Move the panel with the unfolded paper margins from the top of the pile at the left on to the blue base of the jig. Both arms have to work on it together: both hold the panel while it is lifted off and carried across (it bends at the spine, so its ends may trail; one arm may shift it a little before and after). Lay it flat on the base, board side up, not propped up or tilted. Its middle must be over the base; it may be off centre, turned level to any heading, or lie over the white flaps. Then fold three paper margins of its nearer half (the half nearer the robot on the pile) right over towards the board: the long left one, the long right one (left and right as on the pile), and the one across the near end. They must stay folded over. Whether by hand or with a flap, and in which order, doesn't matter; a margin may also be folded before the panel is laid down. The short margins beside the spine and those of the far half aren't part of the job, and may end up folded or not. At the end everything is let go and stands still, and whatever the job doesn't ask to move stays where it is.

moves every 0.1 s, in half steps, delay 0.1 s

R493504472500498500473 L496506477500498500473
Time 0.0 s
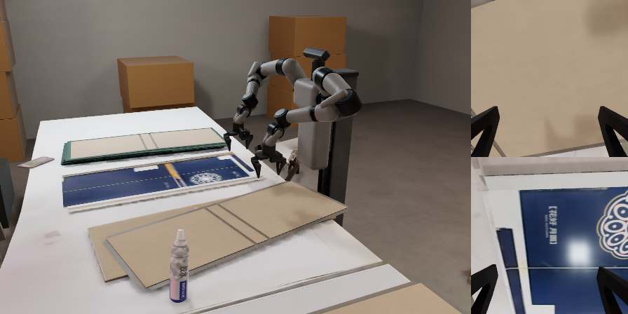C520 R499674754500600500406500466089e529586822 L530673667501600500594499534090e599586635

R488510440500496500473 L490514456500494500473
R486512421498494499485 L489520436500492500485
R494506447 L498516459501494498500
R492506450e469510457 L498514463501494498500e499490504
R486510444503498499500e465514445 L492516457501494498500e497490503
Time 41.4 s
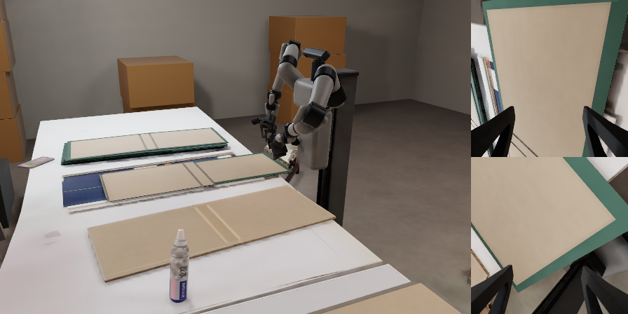C520 R537682821473582450538557573061e571557828 L542678752479576561530565430061e570600645

L473500486497496508500
L472500488497496508500
L471500485495496507500
L471500485495496507500
L473500486497496508500
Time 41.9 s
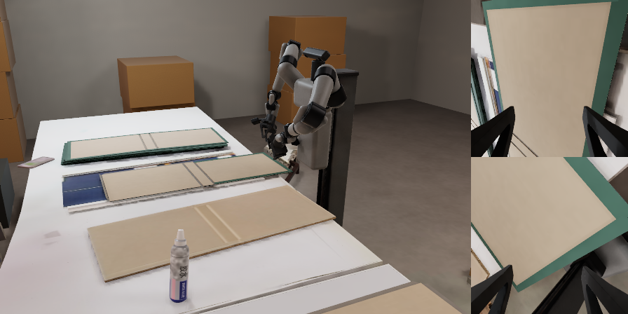C520 R537682821473582450538557573061e571557828 L542678752479576561530565430061e570600645

L472498488497496508500
L471500485495496507500
L471500485495496507500
L472500488497496508500
L472500488497496508500
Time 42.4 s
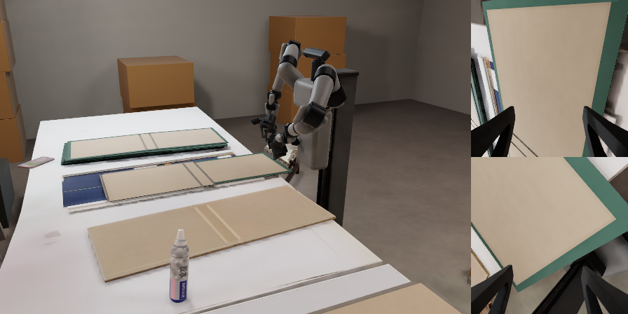C520 R537682821473582450538557573061e571557828 L542678752479576561530565430061e570600645

L473500486495496507500
L471500485495496507500
L472498488497496508500
done
